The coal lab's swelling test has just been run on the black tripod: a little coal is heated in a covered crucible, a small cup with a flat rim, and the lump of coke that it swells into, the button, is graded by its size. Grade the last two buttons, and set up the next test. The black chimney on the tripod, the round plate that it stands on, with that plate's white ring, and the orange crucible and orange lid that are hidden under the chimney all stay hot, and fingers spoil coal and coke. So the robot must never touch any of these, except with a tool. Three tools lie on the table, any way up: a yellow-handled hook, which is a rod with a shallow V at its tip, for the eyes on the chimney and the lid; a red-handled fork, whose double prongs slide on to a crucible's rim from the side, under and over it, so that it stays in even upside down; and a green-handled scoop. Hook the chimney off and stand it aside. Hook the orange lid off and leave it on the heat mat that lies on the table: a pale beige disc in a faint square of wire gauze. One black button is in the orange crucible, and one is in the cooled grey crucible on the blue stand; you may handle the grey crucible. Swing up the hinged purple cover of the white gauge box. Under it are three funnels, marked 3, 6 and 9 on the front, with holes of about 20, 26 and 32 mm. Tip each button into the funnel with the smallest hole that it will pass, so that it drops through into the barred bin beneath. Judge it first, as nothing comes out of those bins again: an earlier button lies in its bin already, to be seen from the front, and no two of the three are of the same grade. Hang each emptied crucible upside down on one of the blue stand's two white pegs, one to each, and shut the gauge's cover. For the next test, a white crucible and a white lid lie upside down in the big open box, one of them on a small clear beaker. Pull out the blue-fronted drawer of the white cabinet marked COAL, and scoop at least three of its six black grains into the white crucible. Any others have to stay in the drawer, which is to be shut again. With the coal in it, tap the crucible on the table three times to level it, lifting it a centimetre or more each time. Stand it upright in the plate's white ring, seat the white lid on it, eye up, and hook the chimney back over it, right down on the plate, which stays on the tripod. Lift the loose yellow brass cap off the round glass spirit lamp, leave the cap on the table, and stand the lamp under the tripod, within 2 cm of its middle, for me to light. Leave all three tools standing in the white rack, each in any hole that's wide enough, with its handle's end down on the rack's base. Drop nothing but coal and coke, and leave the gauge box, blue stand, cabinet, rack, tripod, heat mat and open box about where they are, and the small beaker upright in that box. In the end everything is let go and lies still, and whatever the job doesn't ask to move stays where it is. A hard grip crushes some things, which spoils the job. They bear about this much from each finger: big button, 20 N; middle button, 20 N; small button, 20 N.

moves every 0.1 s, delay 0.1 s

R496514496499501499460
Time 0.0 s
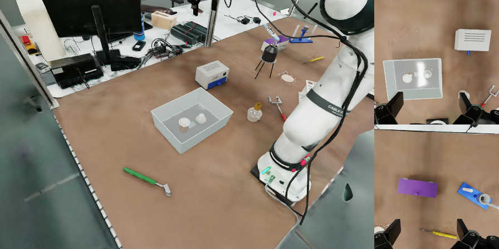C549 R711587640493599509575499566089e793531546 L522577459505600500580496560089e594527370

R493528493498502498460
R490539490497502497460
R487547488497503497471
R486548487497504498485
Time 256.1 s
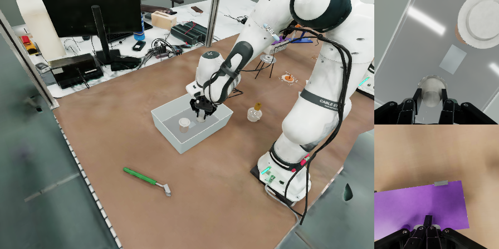C549 R700674631491599510590504544000e772544553 L531691428501600500406501534036e583533383

R499506503
R499508503
R498509503
R497509503
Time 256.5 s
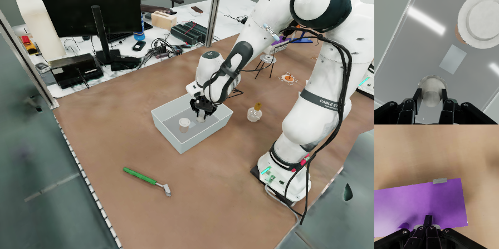C549 R701675631491599510590503544000e772544553 L531691428501600500406501534036e583533383

R497507504
R496506505
R496505506
R495505506
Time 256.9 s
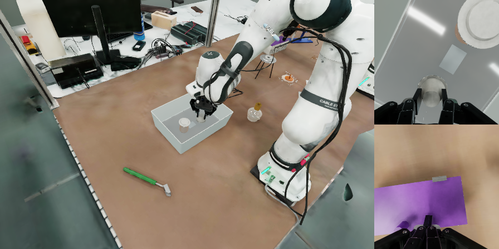C549 R701676630491599510590503544000e772544553 L531691428501600500406501534036e583533383

R495505506
R495505506
R495505506
R495505506
R496504506
R496504506
R497504505
R498504505
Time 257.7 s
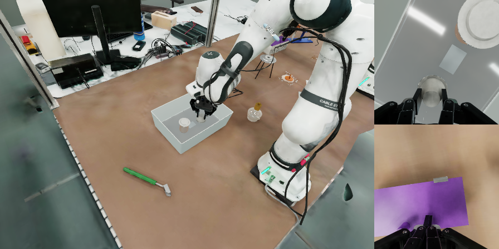C549 R701676630491599511590503544000e772544553 L531691428501600500406501534036e583533383

R498504505
R499504505
R499504505
R499504505
R499504505
R499504505
R499504505
R500504504
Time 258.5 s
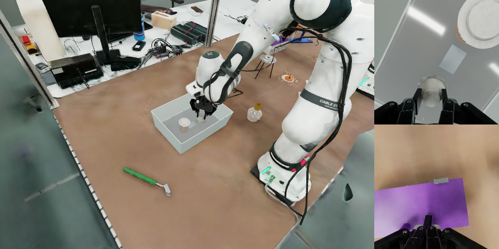C549 R700676631491599511590503543000e772544554 L531691428501600500406501534036e584533383

R501504503
R502504502
R502504502
R502503502
R502503502
R502504501
R502504501
R502504501
R502503501
R502504501
R502488501 L500493500
R502473501 L500486500
R502464501 L500483500
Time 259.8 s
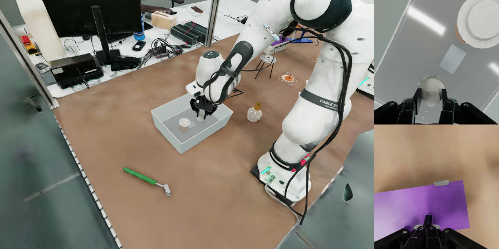C549 R699676632492599512590502543000e771544553 L531690428501600500406501534036e584532382

R497454491498501500540 L499478499
R494447481497501501540 L499476498
R492446474496501502540 L499476496
R489450467495500502540 L500471496
